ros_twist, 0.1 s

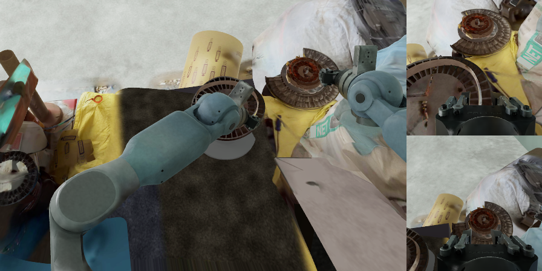R 672 -421 287, 71 -12 -70, -17 -98 0, 35. L 652 -226 138, 38 -46 -80, -78 -63 -1, 38. Camera 110 14 1106, 46 -8 -88, -16 -99 0

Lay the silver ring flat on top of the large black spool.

right_twist: {linear: {x: 0.000, y: 0.000, z: 0.000}, angular: {x: 0.00, y: 0.00, z: 0.00}}
right_gripper: {position: 0.036}
left_twist: {linear: {x: -0.001, y: -0.001, z: -0.004}, angular: {x: 0.00, y: 0.00, z: 0.00}}
left_gripper: {position: 0.040}
